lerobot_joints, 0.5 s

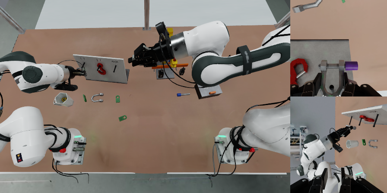R joints -40 39 107 -133 -1 178 48, 288 75 456, -4 90 -43, 4 -43 -90, 30. L joints -70 -73 71 -169 99 121 115, 405 445 191, 54 -4 -84, 11 99 2, 46. Camera -53 19 935, 36 1 -93, -1 -100 -1
{"right_j1.pos": -40.2, "right_j2.pos": 39.2, "right_j3.pos": 107.4, "right_j4.pos": -133.0, "right_j5.pos": -0.9, "right_j6.pos": 177.8, "right_j7.pos": 48.0, "right_grip.pos": 34, "left_j1.pos": -69.8, "left_j2.pos": -72.7, "left_j3.pos": 71.1, "left_j4.pos": -169.5, "left_j5.pos": 99.0, "left_j6.pos": 120.6, "left_j7.pos": 115.3, "left_grip.pos": 52}

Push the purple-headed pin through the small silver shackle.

{"right_j1.pos": -40.2, "right_j2.pos": 39.2, "right_j3.pos": 107.4, "right_j4.pos": -133.0, "right_j5.pos": -0.9, "right_j6.pos": 177.8, "right_j7.pos": 48.0, "right_grip.pos": 35, "left_j1.pos": -74.3, "left_j2.pos": -71.6, "left_j3.pos": 73.5, "left_j4.pos": -165.8, "left_j5.pos": 100.7, "left_j6.pos": 121.0, "left_j7.pos": 114.4, "left_grip.pos": 8}
